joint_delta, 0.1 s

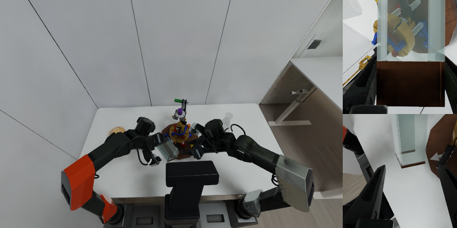R joints 47 87 -77 29 20 7, 210 -38 219, 23 76 -61, 79 -51 -33, 60. L joints -45 94 -89 45 -5 124, 253 71 192, 37 -52 -77, -5 81 -58, 60. Camera -75 21 831, 62 0 -79, -3 -100 -2

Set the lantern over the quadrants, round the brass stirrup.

R500500500500500500501 L480515480507493540459
